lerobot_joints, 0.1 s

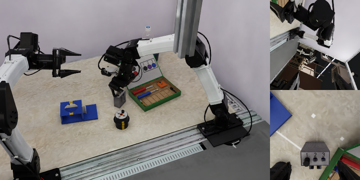R joints 52 119 100 -55 4 12, 296 -38 91, 21 18 -96, 63 -77 0, 81. L joints -20 80 73 -38 76 -69, 232 139 326, -17 -97 -18, 36 -23 90, 57. Camera -643 245 909, 72 -27 -64, -36 -93 -1
{"right_j1.pos": 52.1, "right_j2.pos": 119.0, "right_j3.pos": 100.4, "right_j4.pos": -55.2, "right_j5.pos": 3.6, "right_j6.pos": 12.1, "right_grip.pos": 87, "left_j1.pos": -19.6, "left_j2.pos": 79.7, "left_j3.pos": 72.8, "left_j4.pos": -37.8, "left_j5.pos": 75.7, "left_j6.pos": -69.1, "left_grip.pos": 60}

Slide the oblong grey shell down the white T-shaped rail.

{"right_j1.pos": 51.6, "right_j2.pos": 120.9, "right_j3.pos": 98.3, "right_j4.pos": -52.4, "right_j5.pos": 3.8, "right_j6.pos": 11.5, "right_grip.pos": 87, "left_j1.pos": -19.6, "left_j2.pos": 79.7, "left_j3.pos": 72.8, "left_j4.pos": -37.8, "left_j5.pos": 75.7, "left_j6.pos": -69.1, "left_grip.pos": 60}
